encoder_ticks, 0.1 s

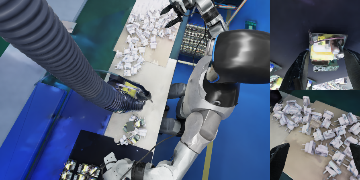R joints 8 -57 -49 1 18 42 82, 224 -354 173, 69 41 -59, 46 -88 -7, 82. L joints -36 74 -40 30 6 43 -76, 199 403 18, -17 12 -98, -61 -79 1, 43. Camera 194 236 758, 10 -30 -95, -95 -30 0
2144,1401,1488,2061,2249,2530,2978,82,1642,2891,1588,2389,2118,2542,1180,43

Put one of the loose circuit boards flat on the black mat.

2144,1401,1488,2061,2249,2530,2978,82,1642,2891,1588,2389,2118,2542,1180,57
